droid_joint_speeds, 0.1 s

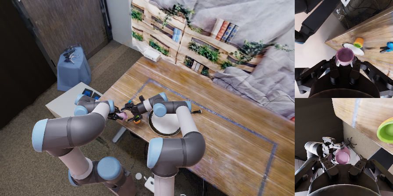R joints -146 -50 82 -90 -27 -7, 321 402 148, -70 60 -39, -5 -58 -81, 85. L joints -139 -83 129 -106 -149 276, 307 419 154, 37 -81 -45, 71 56 -43, 52. Camera -93 -58 1262, 46 31 -83, 56 -83 0

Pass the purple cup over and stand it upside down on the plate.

[-0.01, -0.01, -0.03, 0.05, 0.00, -0.01, 0.27, 0.00, 0.00, 0.00, 0.00, 0.00, 0.00, 0.86]
